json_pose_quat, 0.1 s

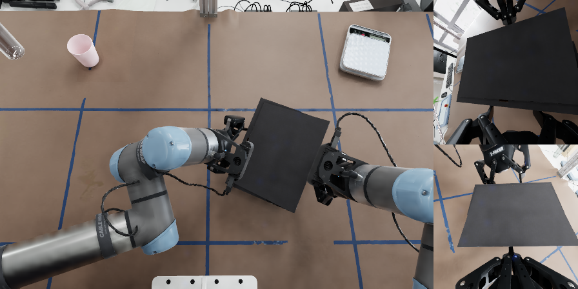R 359 -274 112, 33 19 -92, 88 -41 23, 0. L 451 -91 84, 31 -51 -80, -79 33 -52, 88. Camera 189 -20 792, 35 -1 -94, -1 -100 1
{"right": {"position": [0.359, -0.274, 0.112], "rotation": [0.013, 0.816, 0.543, 0.196], "gripper": 0.000}, "left": {"position": [0.451, -0.091, 0.084], "rotation": [0.003, -0.485, 0.816, -0.315], "gripper": 0.088}}

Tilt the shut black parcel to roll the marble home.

{"right": {"position": [0.360, -0.266, 0.114], "rotation": [0.049, 0.798, 0.549, 0.244]}, "left": {"position": [0.446, -0.099, 0.091], "rotation": [0.037, -0.467, 0.806, -0.361], "gripper": 0.087}}
